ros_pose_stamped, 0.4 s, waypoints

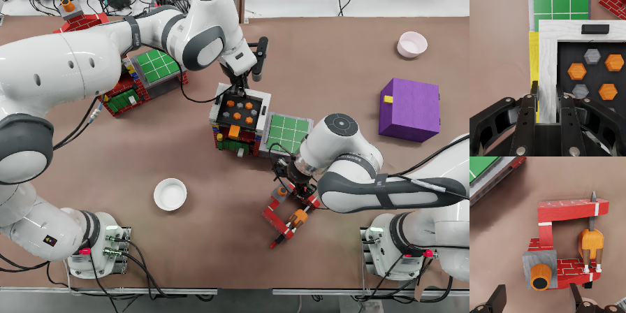R 131 -131 177, -19 18 -97, -70 -72 0, 74. L 417 5 289, -7 -23 -97, -98 22 2, 23. Camera -68 31 1063, 32 0 -95, 1 -100 0
right_pose: {position: {x: 0.1312, y: -0.1313, z: 0.1766}, orientation: {x: -0.919, y: 0.372, z: 0.123, w: 0.050}}
right_gripper: {position: 0.0739}
left_pose: {position: {x: 0.4172, y: 0.0055, z: 0.2886}, orientation: {x: 0.620, y: -0.775, z: 0.069, w: 0.100}}
left_gripper: {position: 0.0227}

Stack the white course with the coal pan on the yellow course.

right_pose: {position: {x: 0.1311, y: -0.1311, z: 0.1769}, orientation: {x: -0.918, y: 0.373, z: 0.123, w: 0.050}}
right_gripper: {position: 0.0738}
left_pose: {position: {x: 0.4319, y: 0.0002, z: 0.2979}, orientation: {x: 0.628, y: -0.768, z: 0.080, w: 0.101}}
left_gripper: {position: 0.0000}
